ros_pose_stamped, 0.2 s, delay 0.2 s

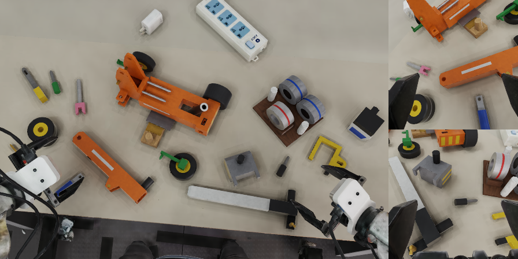R 259 -193 101, 51 72 -47, 84 -54 8, 82. L 233 252 131, 70 -43 -58, -68 -64 -35, 82. Camera 60 -6 935, 32 5 -95, 15 -99 0
right_pose: {position: {x: 0.2595, y: -0.1929, z: 0.1007}, orientation: {x: -0.741, y: -0.428, z: -0.470, w: 0.217}}
right_gripper: {position: 0.0818}
left_pose: {position: {x: 0.2331, y: 0.2517, z: 0.1310}, orientation: {x: 0.780, y: -0.424, z: 0.460, w: 0.025}}
left_gripper: {position: 0.0818}

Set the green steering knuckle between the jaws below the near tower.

right_pose: {position: {x: 0.2694, y: -0.1524, z: 0.1141}, orientation: {x: -0.796, y: -0.435, z: -0.389, w: 0.160}}
